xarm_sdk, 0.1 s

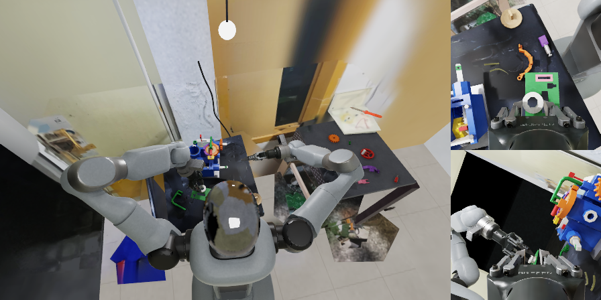R 438 -106 194, -15 99 4, 40 10 -91, 25. L 312 115 163, -8 -24 -97, -96 29 1, 38. Camera -173 16 1247, 54 -3 -84, -8 -100 -2
right.set_servo_cartesian([438.3, -106.4, 194.0, -87.5, -24.2, 7.5])
right.set_gripper_position(211)
left.set_servo_cartesian([311.7, 114.7, 162.5, 179.5, -14.4, -107.0])
left.set_gripper_position(315)

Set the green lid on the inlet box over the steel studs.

right.set_servo_cartesian([438.2, -106.4, 193.9, -87.5, -24.2, 7.5])
right.set_gripper_position(212)
left.set_servo_cartesian([389.9, 111.2, 160.6, 180.5, -14.4, -101.3])
left.set_gripper_position(181)
